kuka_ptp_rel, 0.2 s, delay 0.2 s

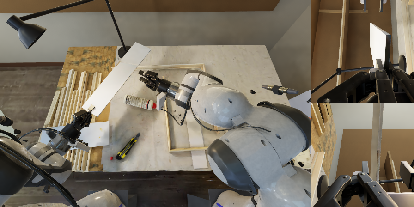R joints 48 31 -23 -119 146 111 -63, 614 136 215, 50 87 0, 1 0 100, 53. L joints 26 5 19 -162 -101 89 75, 429 362 215, 83 -56 3, 2 -2 -100, 7. Camera 104 66 926, 44 0 -90, -1 -100 0

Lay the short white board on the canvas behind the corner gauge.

R: PTP_REL {A1 0.00, A2 0.00, A3 0.00, A4 0.00, A5 0.00, A6 0.00, A7 -0.12}
R: GRIP(53.7)
L: PTP_REL {A1 -0.11, A2 0.08, A3 0.08, A4 0.07, A5 -0.06, A6 -0.02, A7 0.02}
L: GRIP(0.0)
